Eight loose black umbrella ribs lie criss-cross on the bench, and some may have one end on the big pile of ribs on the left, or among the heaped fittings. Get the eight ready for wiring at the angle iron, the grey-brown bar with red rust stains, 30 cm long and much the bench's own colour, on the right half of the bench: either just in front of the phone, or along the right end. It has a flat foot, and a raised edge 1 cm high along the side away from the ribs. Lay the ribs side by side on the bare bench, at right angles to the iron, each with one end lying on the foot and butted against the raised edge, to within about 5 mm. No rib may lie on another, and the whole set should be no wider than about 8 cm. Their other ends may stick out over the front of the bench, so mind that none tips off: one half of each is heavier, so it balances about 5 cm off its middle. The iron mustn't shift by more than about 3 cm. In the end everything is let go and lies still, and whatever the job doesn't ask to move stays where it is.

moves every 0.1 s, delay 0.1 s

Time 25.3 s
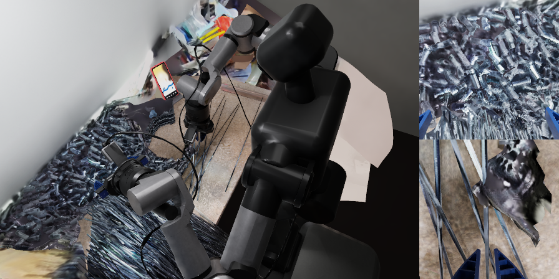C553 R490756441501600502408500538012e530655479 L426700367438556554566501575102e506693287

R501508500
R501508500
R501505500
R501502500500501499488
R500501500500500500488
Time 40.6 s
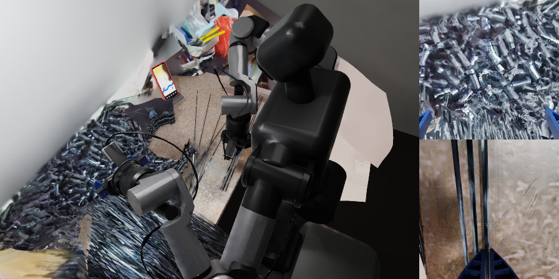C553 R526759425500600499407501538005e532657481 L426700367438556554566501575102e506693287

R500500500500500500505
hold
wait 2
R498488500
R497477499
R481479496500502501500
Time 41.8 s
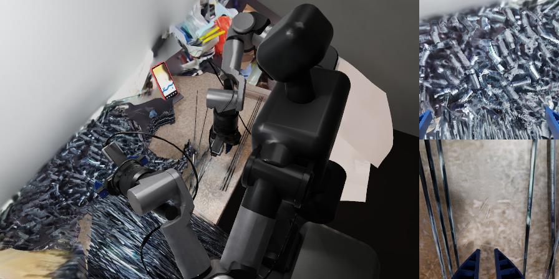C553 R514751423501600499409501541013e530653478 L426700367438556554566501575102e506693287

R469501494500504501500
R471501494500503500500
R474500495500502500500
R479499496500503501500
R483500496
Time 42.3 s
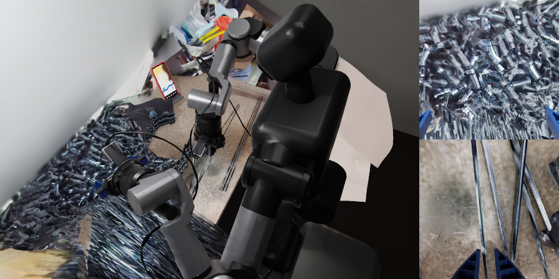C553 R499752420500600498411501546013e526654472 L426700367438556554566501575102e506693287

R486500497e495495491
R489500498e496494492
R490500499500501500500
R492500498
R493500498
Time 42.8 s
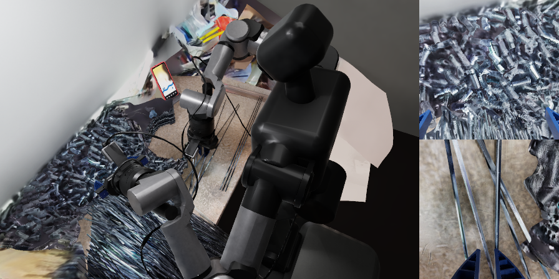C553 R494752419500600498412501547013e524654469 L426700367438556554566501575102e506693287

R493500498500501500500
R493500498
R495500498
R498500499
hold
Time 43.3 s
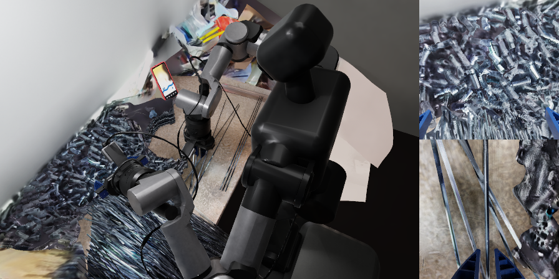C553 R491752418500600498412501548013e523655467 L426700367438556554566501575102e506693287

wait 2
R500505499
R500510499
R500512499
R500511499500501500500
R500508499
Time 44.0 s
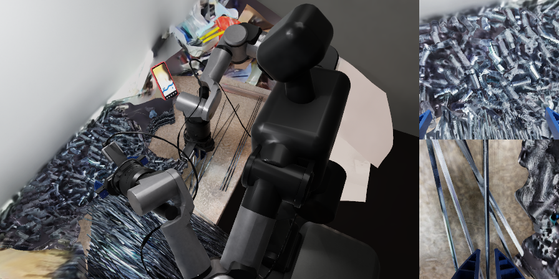C553 R491755418500600498412501548013e523656467 L426700367438556554566501575102e506693287

R500507500
R500507500
R500507500
R500507500
R500505500
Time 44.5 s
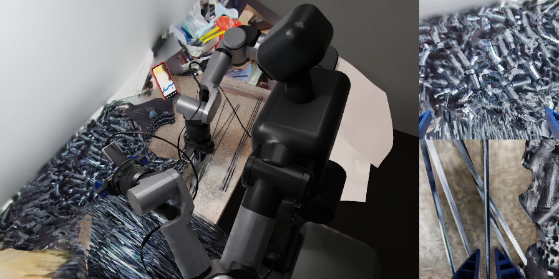C553 R491759418500600498412501548013e523658466 L426700367438556554566501575102e506693287

R500503500500500500488
R500501500500500501488
hold
hold
hold
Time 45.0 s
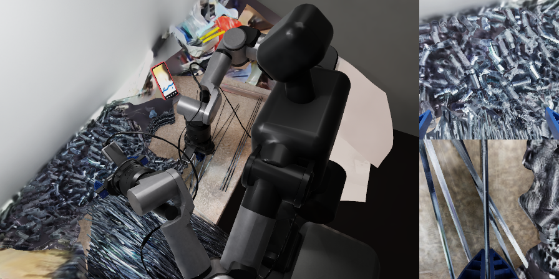C553 R491759418499600498412500548004e523658466 L426700367438556554566501575102e506693287

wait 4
R502493499
R504486498
R506476497
R509470496
R505480497
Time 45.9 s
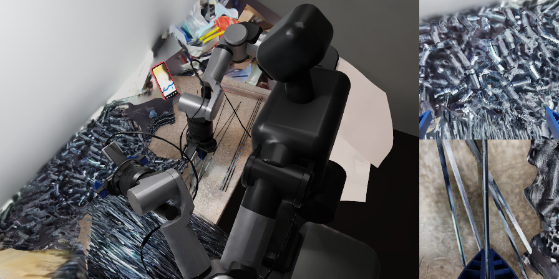C553 R493753417500600498413501549004e523655467 L426700367438556554566501575102e506693287

R500492499
hold
hold
R514497504500498500497
R528495508500496500497
R530495509500496500497
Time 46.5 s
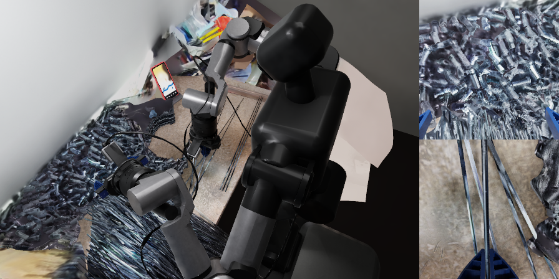C553 R498749418499600498412500547004e525652470 L426700367438556554566501575102e506693287

R531498507500496500497
R534500505500495500497
R537502505500494499497
R524501503500497500497
R519508504500498500497
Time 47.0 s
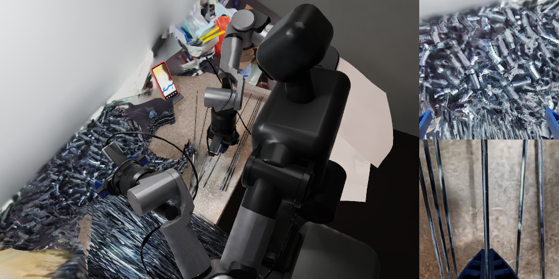C553 R514749421500600498408500540004e529649477 L426700367438556554566501575102e506693287

R519514506
R522515507500498499497
R517512505
R511511504
R507510504
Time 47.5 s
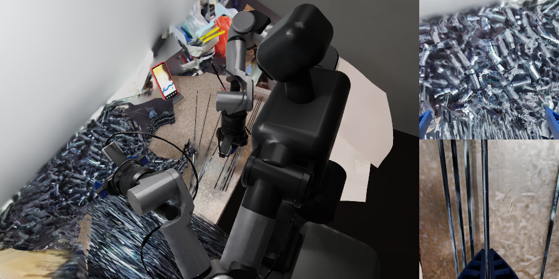C553 R522754423499600498407500537004e531652480 L426700367438556554566501575102e506693287

R505509504
R504508503
R503506503
R503505503e504511506
R503504504e506511507
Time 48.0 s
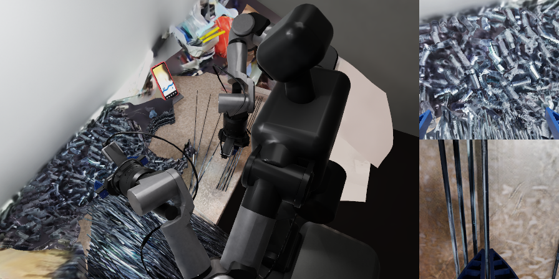C553 R524758425499600498407500537004e532654481 L426700367438556554566501575102e506693287

R504504504
R502502503
R501501502
hold
hold
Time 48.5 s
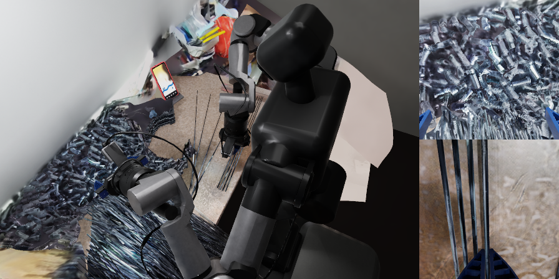C553 R524759427500600498407500538004e534657483 L426700367438556554566501575102e506693287

hold
R500500500500500500514
R500500500500500500509
R500500500500500500505
hold
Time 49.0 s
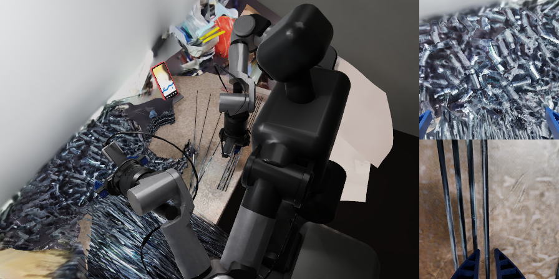C553 R524759427500600498407500538013e534657483 L426700367438556554566501575102e506693287

hold
hold
R499488500
R497476500500499500500
R480479502500497501500
R467488503501496501500
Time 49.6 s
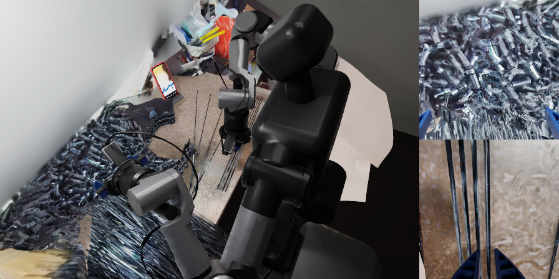C553 R524754427501600498407501536013e534654483 L426700367438556554566501575102e506693287

R469494503
R471498503500498501500
R472500503500497500500
R474501502
R479501501500499501500
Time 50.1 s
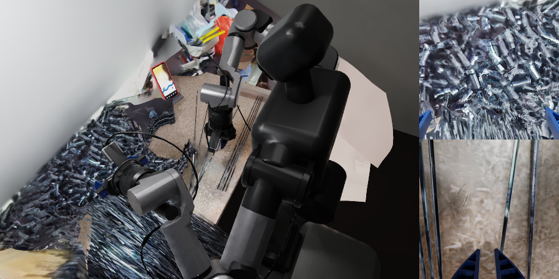C553 R509752429500600499405501531013e532652481 L426700367438556554566501575102e506693287

R483501501
R487500500500499500500
R489500500
R491500500
R493500500
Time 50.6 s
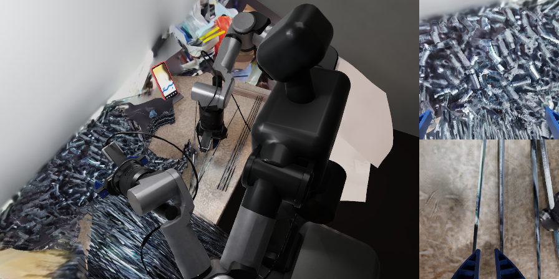C553 R502753430500600499404500529013e531653479 L426700367438556554566501575102e506693287

R493500500500499500500
R493500500
R494501500
R496501500
hold
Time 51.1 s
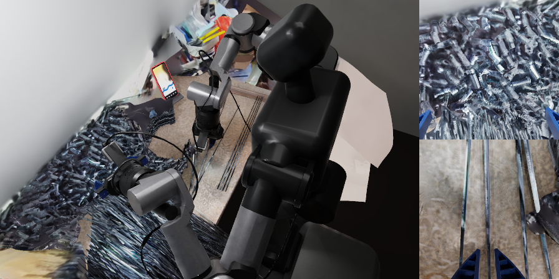C553 R498753430500600499404500528013e530653478 L426700367438556554566501575102e506693287

hold
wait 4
R500506500
R500510500
R501512500
R500510500
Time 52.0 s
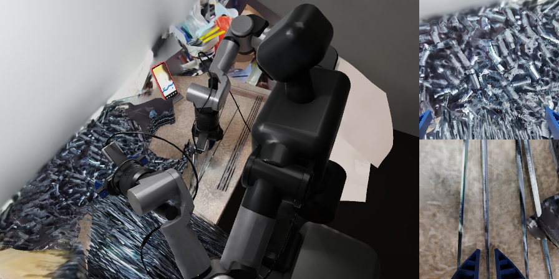C553 R498756430500600499404500528013e530655478 L426700367438556554566501575102e506693287

R500507500
R500506500
R500506500
R500507500
R499507500
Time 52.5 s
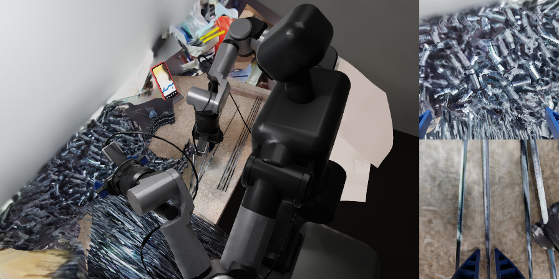C553 R498759430500600499404500528013e529657477 L426700367438556554566501575102e506693287

R500505500
R500502500500500500487
R500501500500500500487
hold
hold
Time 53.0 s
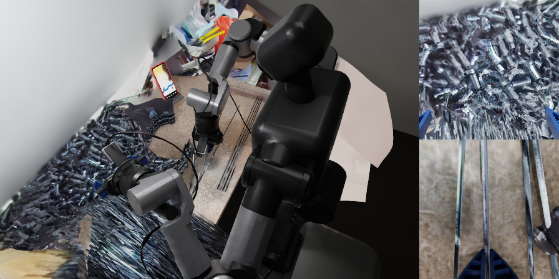C553 R498761430500600499404500528004e529657477 L426700367438556554566501575102e506693287

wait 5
R502493500
R504486499
R506476498
R508471496
R504481497
R500492499
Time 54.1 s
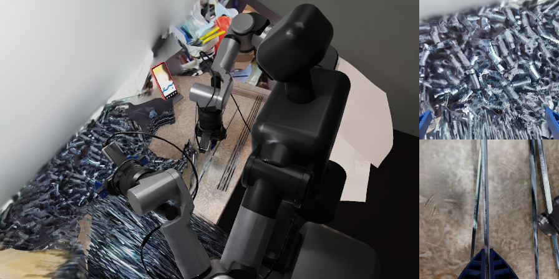C553 R501752429500600499404501528004e530653478 L426700367438556554566501575102e506693287

R500498501
R500498500
R500498500
R499498500
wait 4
R514496505500502500497
R527491510500504500497
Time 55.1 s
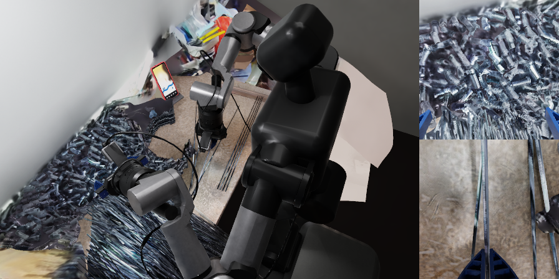C553 R502751429500600499404500529004e531652479 L426700367438556554566501575102e506693287

R526492509
R528498507500502500497
R533502507500504500497
R536504506499503499497
R529511507
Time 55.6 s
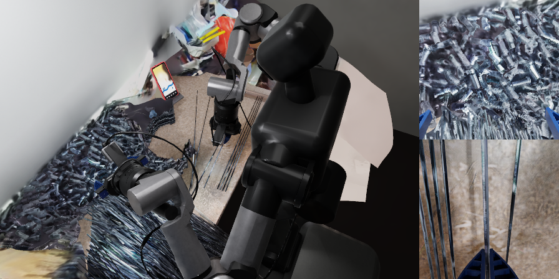C553 R517749433499600499406500535004e537649486 L426700367438556554566501575102e506693287

R521516507500501499497
R517516506
R513512504
R509511503
R506510503
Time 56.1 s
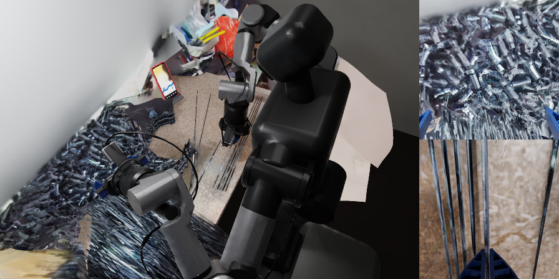C553 R525755437499600499407500537004e541652490 L426700367438556554566501575102e506693287

R505509503e506512506
R504508502e507512506
R503506501
R502504503
R502504505
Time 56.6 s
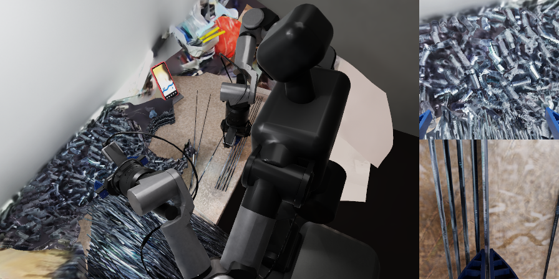C553 R526758438500600499407500537004e543656492 L426700367438556554566501575102e506693287

R503504505
R503503502
R502502500
R502501499
R502501499
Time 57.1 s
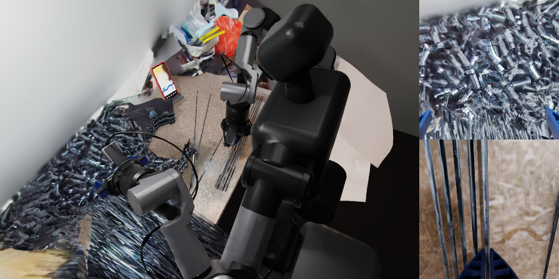C553 R527759440500600499407500537004e544656493 L426700367438556554566501575102e506693287

R502501499
R501501499
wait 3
R500500500499501500514
R500500500499501500509
R500500500500500500505
hold
hold
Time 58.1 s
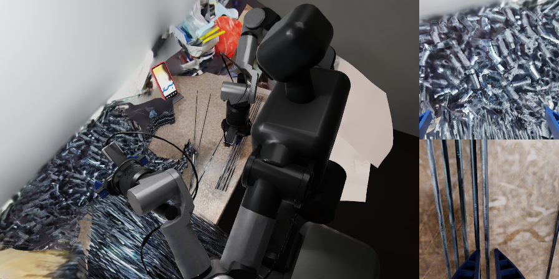C553 R527760439500600498407501537013e544656493 L426700367438556554566501575102e506693287

hold
R498487499
R497475498
R483479490501501501500
R472489483
R471495482
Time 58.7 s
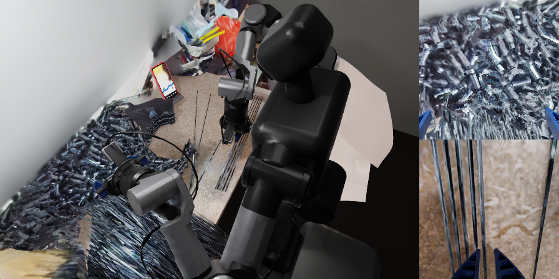C553 R524753437501600499408501538013e542653491 L426700367438556554566501575102e506693287

R472499483
R474501484501501501500
R476501485
R481501488
R485501490500501500500
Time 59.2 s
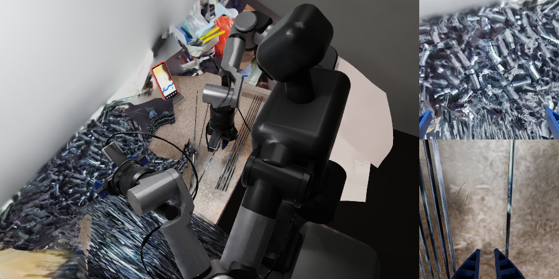C553 R511753428500600500408500539013e533654482 L426700367438556554566501575102e506693287

R488500492
R490500493e492495489
R492500495e493493490
R493500497
R493501497
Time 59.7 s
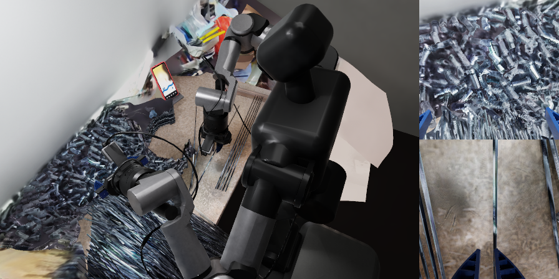C553 R506753425500600500408500540013e529653477 L426700367438556554566501575102e506693287

R494501496
R494500495
R495500496
R497500498
hold
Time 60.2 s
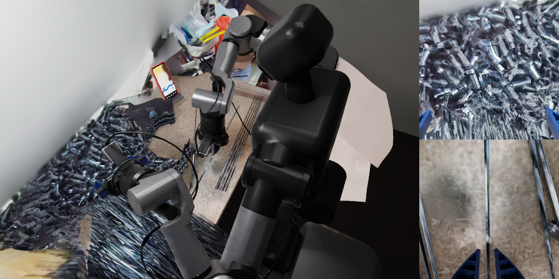C553 R503753423500600500408500540013e528654475 L426700367438556554566501575102e506693287

hold
hold
R499506500
R499510500
R501512500
R501511500
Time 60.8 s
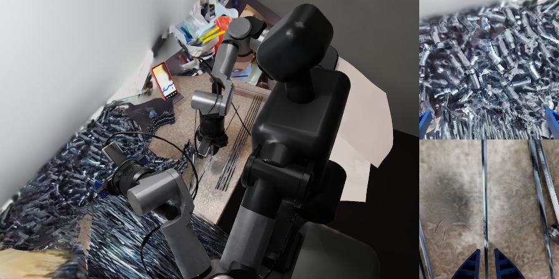C553 R503755423500600500408500540013e527655474 L426700367438556554566501575102e506693287

R501508500
R501507500
R501507499
R501508500
R501508500
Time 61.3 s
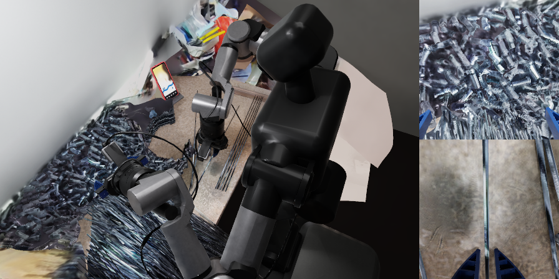C553 R503759423500600500408500540013e527657474 L426700367438556554566501575102e506693287

R501506500
R501503499500501500488
R500501500500501500488
hold
hold
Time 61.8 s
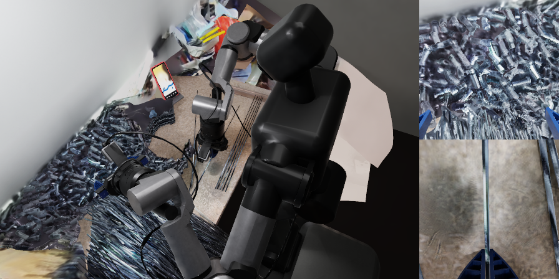C553 R503760423500600500408500540004e527658474 L426700367438556554566501575102e506693287

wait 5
R501494500
R502487499
R503477497
R504472497
R502482498
R500493499
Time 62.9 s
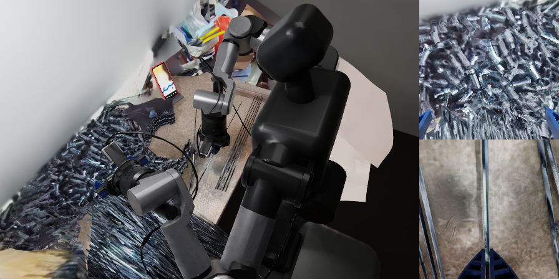C553 R505753423500600500409501541004e528653475 L426700367438556554566501575102e506693287

R500498500
R499498500
R499498500
R499498500
hold
hold
